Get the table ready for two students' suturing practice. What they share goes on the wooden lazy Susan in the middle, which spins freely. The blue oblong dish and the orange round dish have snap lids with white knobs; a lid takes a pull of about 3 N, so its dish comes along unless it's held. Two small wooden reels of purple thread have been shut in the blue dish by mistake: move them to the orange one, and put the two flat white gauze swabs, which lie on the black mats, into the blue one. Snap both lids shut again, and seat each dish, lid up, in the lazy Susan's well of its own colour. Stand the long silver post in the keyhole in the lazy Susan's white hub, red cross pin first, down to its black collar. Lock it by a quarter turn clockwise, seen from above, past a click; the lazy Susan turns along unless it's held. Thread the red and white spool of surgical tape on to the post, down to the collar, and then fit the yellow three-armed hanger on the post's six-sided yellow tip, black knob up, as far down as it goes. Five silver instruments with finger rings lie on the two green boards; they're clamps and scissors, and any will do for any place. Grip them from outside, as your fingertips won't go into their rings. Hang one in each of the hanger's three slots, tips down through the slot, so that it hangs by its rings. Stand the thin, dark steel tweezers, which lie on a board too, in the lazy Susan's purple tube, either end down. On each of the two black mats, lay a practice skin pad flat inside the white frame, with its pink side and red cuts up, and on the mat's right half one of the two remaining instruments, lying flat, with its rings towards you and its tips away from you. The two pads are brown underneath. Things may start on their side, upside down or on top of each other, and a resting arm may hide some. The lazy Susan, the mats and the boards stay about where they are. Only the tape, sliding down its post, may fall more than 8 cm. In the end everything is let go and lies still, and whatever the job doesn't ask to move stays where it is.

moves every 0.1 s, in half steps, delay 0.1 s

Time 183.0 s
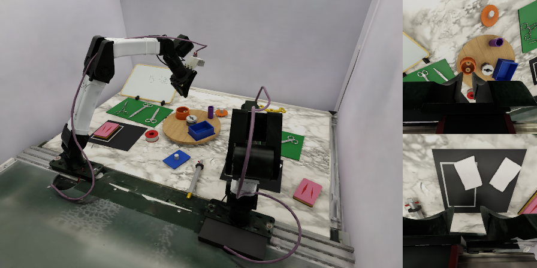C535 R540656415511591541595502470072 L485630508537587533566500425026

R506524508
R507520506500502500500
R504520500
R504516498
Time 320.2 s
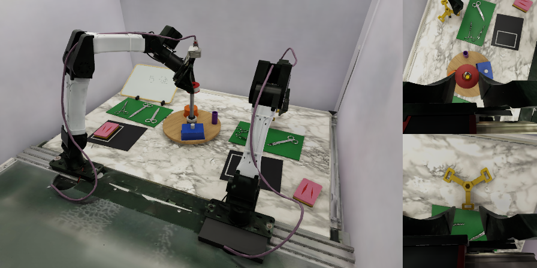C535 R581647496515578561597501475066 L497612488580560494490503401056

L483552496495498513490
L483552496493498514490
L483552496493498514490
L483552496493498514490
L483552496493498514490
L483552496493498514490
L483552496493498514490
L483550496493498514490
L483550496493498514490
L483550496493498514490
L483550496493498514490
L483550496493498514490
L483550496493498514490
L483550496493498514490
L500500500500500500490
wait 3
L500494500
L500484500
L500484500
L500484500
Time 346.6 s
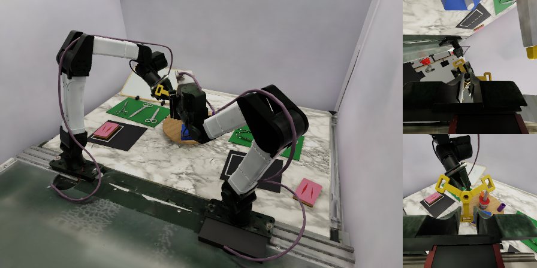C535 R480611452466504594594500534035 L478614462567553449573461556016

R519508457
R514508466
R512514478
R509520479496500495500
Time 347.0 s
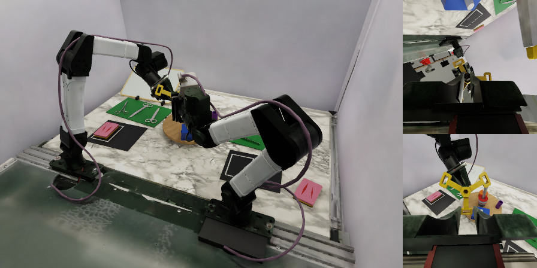C535 R482609447466503594594501534035 L478614462567553449573461556016

R509520481496498495500
R508514477
R505506481497498499500
R502502488500498500500
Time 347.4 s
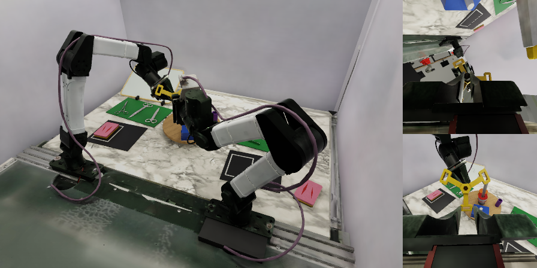C535 R483610444466503594594501534035 L478614462567553449573461556016

R500508494
R501512497
R501512497
R501512497
R501512497
R501512497
R501512497
R501512497
R501510497
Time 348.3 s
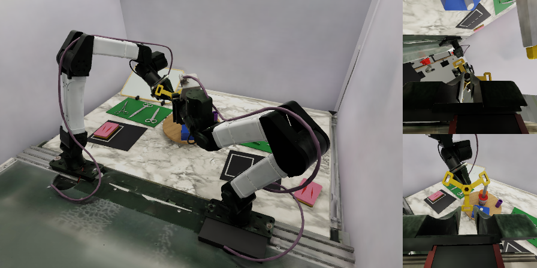C535 R483609444466502594594501534035 L478614462567553449573461556016

R501510497
R499506498
R499504498
hold
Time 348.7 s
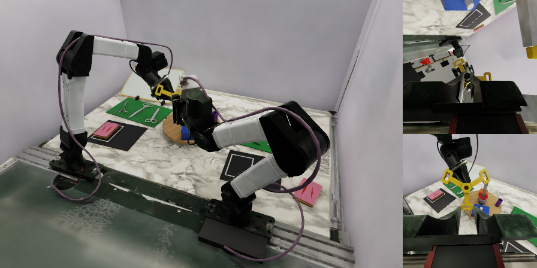C535 R483610443466503594594501534035 L478614462567553449573461556016

hold
hold
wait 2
R496506486491486495500 L495494498506502504490
R493516473483474485500 L490486496511504511490
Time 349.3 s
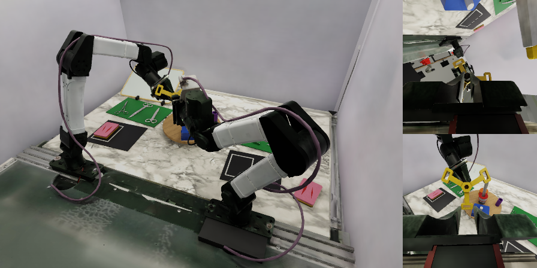C535 R483611443466504594594500534035 L478614462568553449573461556016

R510490472485464485465 L489474500520506511490
R528460478490460487465 L489466500524508512490
R538436486496462491477 L488468496526508511490
R540438498500454489500 L493466499530510509490
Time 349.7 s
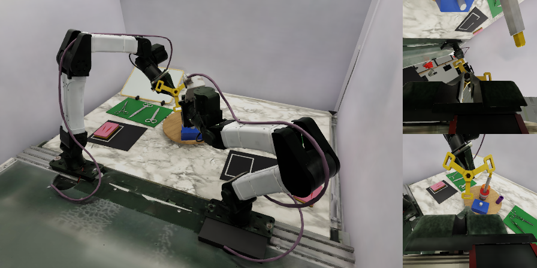C535 R488610440456512589590498544000 L478609465566559454574457551016

R539460510500446485500 L496462502536512509490
R531482513499448483500 L499462503535512507490
R522504517498446486500 L500470504535512507490
R512514519499444487500 L498484505532510510490
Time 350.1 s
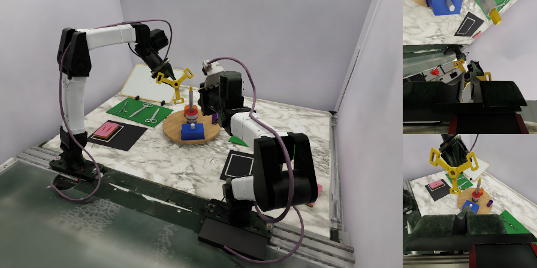C535 R500605445447515584584494554000 L479600467565567463576449540016

R520516528504446488500 L499488507533510512490
R516496524510460492500 L499498507526508511490
R513498525510464494500 L501504508524508510490
R512502530510468494500 L499508509524508512490
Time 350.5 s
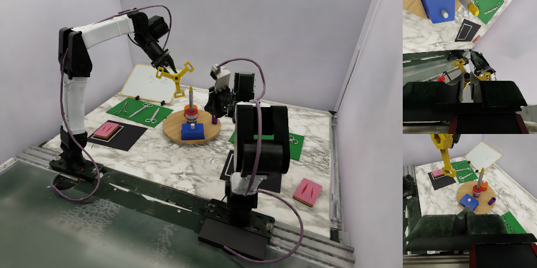C535 R505613449435524572573496568000 L480594469564572473577443530016

R526516546508472492500 L504502514530508509490
R529516544506480493500 L504500509527508508490
R524522542506482493500 L505500511529508507490
R521524541507480495500 L505502513530508509490
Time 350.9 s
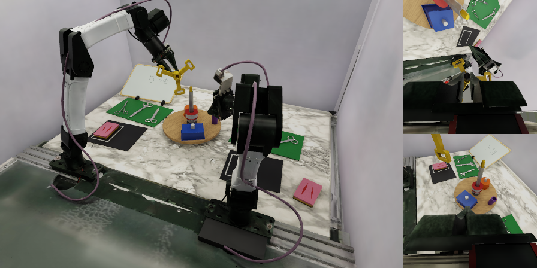C535 R509620455429528565566497575000 L480591471562576481578441521016

R525536550502480495500 L508500518534510508490
R524532542501484497500 L506502515529508507490
R522534543501484497500 L507504517529508507490
R518532544504484498500 L508506518532508508490
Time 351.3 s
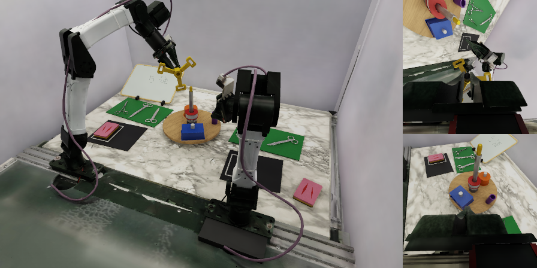C535 R512629461427533559562497578000 L482588473562578490579439510016

R521542556502484499500 L511500521535508507490
R519536546501486502500 L510504518531508507490
R514538544503486501500 L511502521533506506490
R511536547505486502500 L513498525534506503490
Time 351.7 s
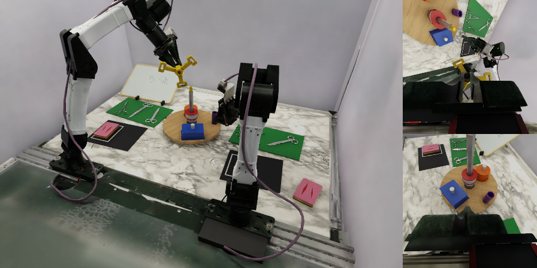C535 R515639468425536555559499581000 L483585475561579499579439500016

R509544557508486503500 L517492530539506501490
R508534546508488503500 L517494525535506501490
R505528533508490503500 L522490532543506499490
R503518527512490504500 L524484536551506498490
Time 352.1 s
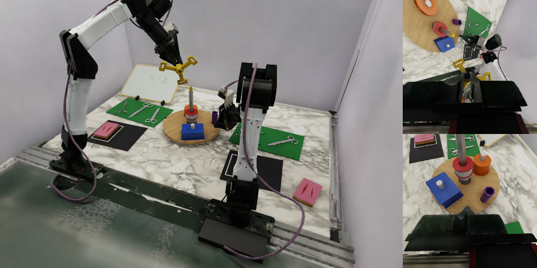C535 R516649474423539551556502583000 L483584476561579508579440490016

R500520520510492504500 L528476540563508495490
R497530508507492506500 L529466544569508495490
R496526502505492507500 L525462544574508495490
R497526497503494507500 L520460544574506495490
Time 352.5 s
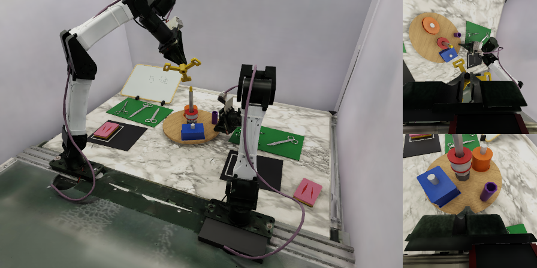C535 R516654476423538551555500584000 L487583480561576522579444473016

R498530490499494507500 L518464544574506495490
R498534486494496507500 L519466546576504494490
R498530484490498506500 L522468547577504492490
R500528485487498505500 L524466546577504492490
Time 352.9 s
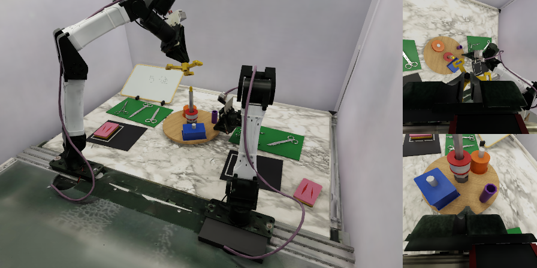C535 R516654477422535551553495584000 L489581482563568539577455455016

R499528483487500505500 L524466546579504491490
R501528482487500505500 L526464546580504488490
R499528483487500505500 L522474543580502488490
R501528482486500504500 L521476541580502488490
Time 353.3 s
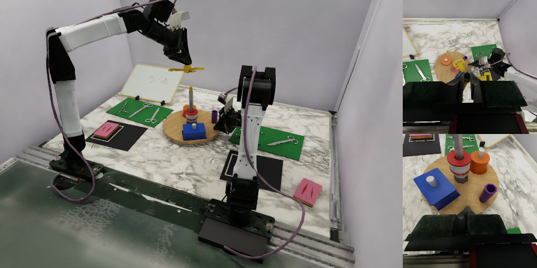C535 R516654478421534551553495585000 L492583485565555552574471439016

R499528483486500504500 L521492539579502487490
R501528482486500504500 L519506535577502487490
R499528483487500505500 L514516529563500489490
R499526483486500504500 L509508522547498489490
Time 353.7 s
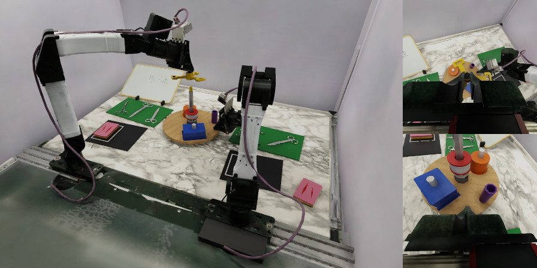C535 R516654477421534551553495585000 L493591487568540562570491429016

R501526487488500503500 L508492518536496487490
R501526487487502501500 L502484514527496487490
R501526487487502501500 L499488509520496490490
R502524488487502499500 L498492505514496492490
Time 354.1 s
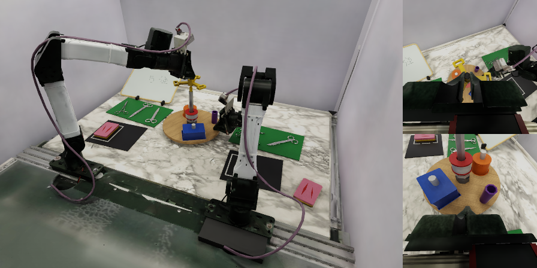C535 R516654477420532550552496586000 L495597489569532565569500427016

R502524490488504498500 L495496504512494493490
R502524490488504498500 L494500502511494495490
R502524490488504498500 L494504502509494496490
R504524490488504498500 L494504502509496496490
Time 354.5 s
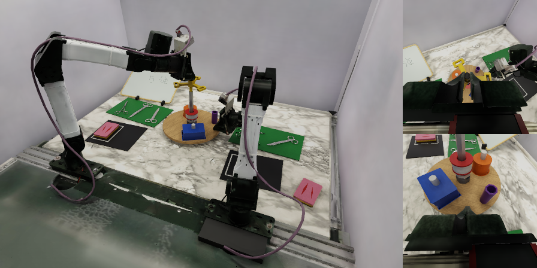C535 R516654477419532550551496586000 L495598489569531565569501427016

R504524490488504498500 L496504502509496496490
R504524490488504498500 L494502502507496497490
R502524490488504498500 L495494504507496495490
R502524490488504498500 L494494502507496497490
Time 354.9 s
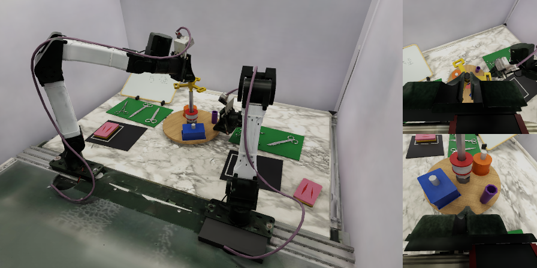C535 R516654477419532550551496586000 L495599489569531566569501427016

R502524490488504498500 L494494502507496497490
R504524490488504498500 L494494502507496497490
R504524490488504498500 L494494502507496497490
R504524490488504498500 L494496502507496497490
R502524490488504498500 L494494502506496498490
R502524490488504498500 L496494502504496498490
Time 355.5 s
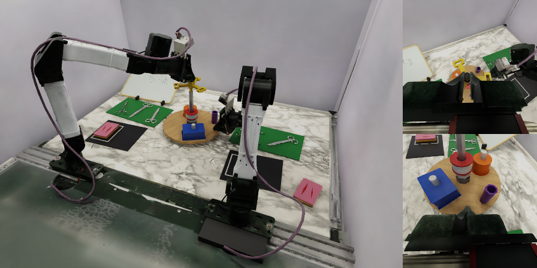C535 R516654477419532550551496586000 L495599489569529566569502428016

R502524490488504498500 L496496502
R504524490488504498500 L498496501
R504524490488504498500 L499496498
R504524490488504498500 L499494498
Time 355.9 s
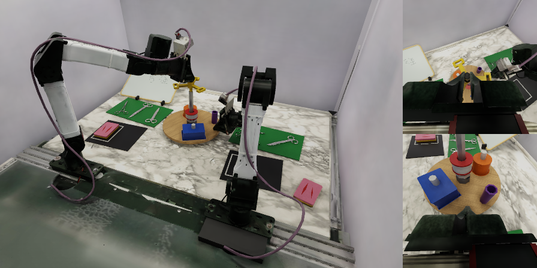C535 R516654477419532550551496586000 L494599490568529568570503429016

R502524490488504498500 L502494499
R502524490488504498500 L502496499
R502524490488504498500
R504524490488504498500
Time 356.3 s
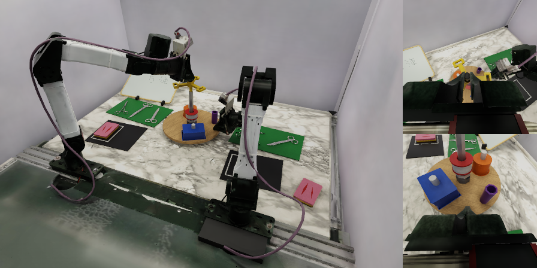C535 R516654477419532550551496586000 L494599490568528568570503429016

R504524490488504498500
R504524490488504498500 L499506503498494501490
R502524490488504498500 L498510505497488503490
R502524490488504498500 L502508504497488503490
R502524490488504498500 L507506501495490504490
R504524490488504498500 L506504504496492502490
R504524490488504498500 L505502507496494502490
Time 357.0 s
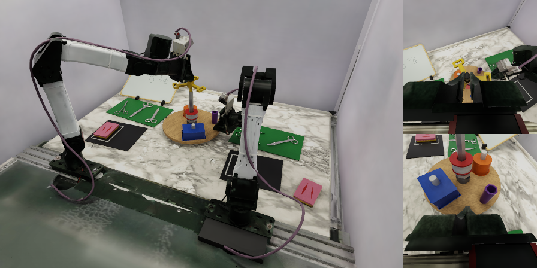C535 R516654477419532550551496586000 L493599489565528570572504431016

R502524490488504498500 L506502508
R502524490488504498500 L508502508
R502524490488504498500 L508502508
R504524490488504498500 L508502508
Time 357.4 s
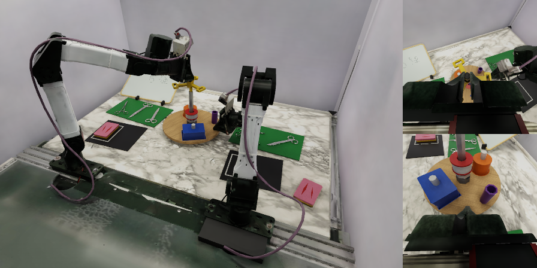C535 R516654477419532550551496586000 L493598489565528571573504432016

R504524490488504498500 L508502508
R502524490488504498500 L507504506
R502524490488504498500 L504508505
R502524490488504498500 L501510502
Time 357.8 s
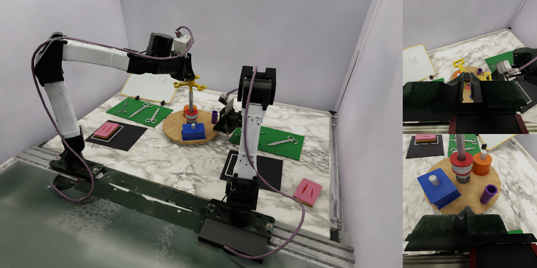C535 R516654477419532550551496586000 L494598490564528571574503433016

R504524490488504498500 L499506503
R504524490488504498500
R504524490488504498500 L501496502
R502524490488504498500 L501496502
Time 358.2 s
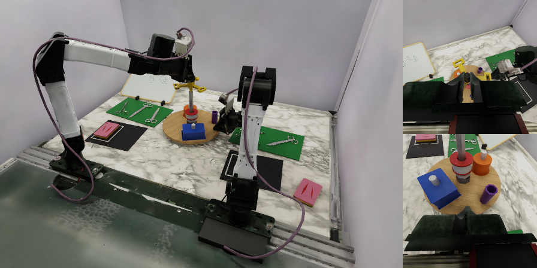C535 R516654477419532550551496586000 L494599490563530571574503433016

R502524490488504498500
R502524490488504498500
R504524490488504498500
R504524490488504498500 L500508506501500497490
R504524490488504498500 L503520512502502495490
R502524490488504498500 L499536509501502497490
R502524490488504498500 L498554501499502503490
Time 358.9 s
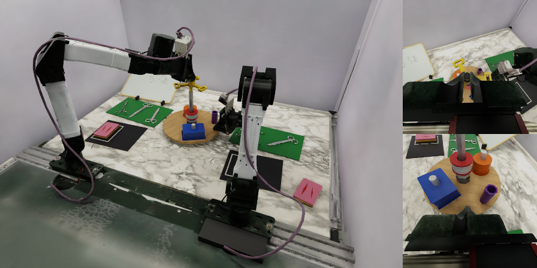C535 R516654477419532550551496586000 L495598490564528572574502433016

R502524490488504498500 L493558499497502508490
R504524490488504498500 L491562495494504511490
R504524490488504498500 L488572492492504516490
R502524490488504498500 L485578491491504519490
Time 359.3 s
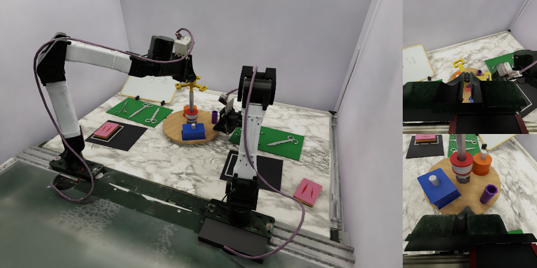C535 R516654477419532550551496586000 L495599491565525572574501433016

R502524490488504498500 L485568491492502516490
R502524490488504498500 L488558492493502514490
R504524490488504498500 L488558492493502514490
R504524490488504498500 L488558492493502514490
R502524490488504498500 L489554494494502511490
R502524490488504498500 L490552496497502508490
R502524490488504498500 L491550495497502508490
R504524490488504498500 L491550493496502510490
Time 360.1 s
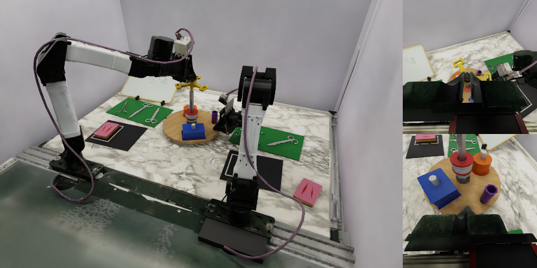C535 R516654477419532550551496586000 L496599491565524572574501433016

R504524490488504498500 L491552493494502511490
R504524490488504498500 L489552494495502513490
R502524490488504498500 L489552494495502513490
R502524490488504498500 L489552494495502513490
R502524490488504498500 L489550494495502513490
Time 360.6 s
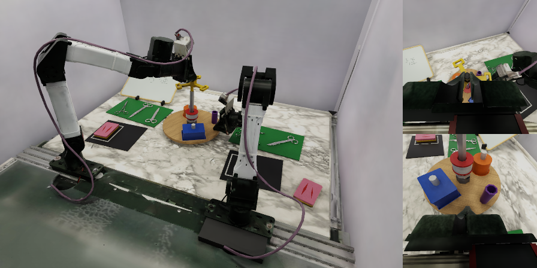C535 R516654477419532550551496586000 L496599491565523572574500433016

R504524490488504498500 L489550494493502514490
R504524490488504498500 L488550492494502516490
R504524490488504498500 L489550494492502516490
R502524490488504498500 L489548494492502516490
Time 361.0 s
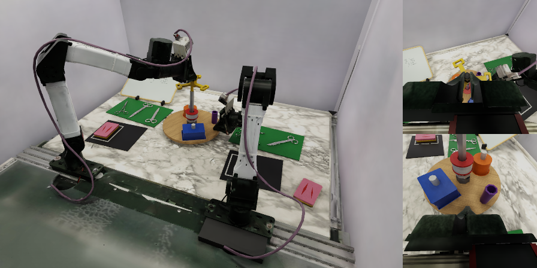C535 R516654477419532550551496586000 L496599491565521573574499433016

R502524490488504498500 L489548494492502516490
R502524490488504498500 L489548494492502516490
R502524490488504498500 L489548494492502516490
R504524490488504498500 L489548494492502516490
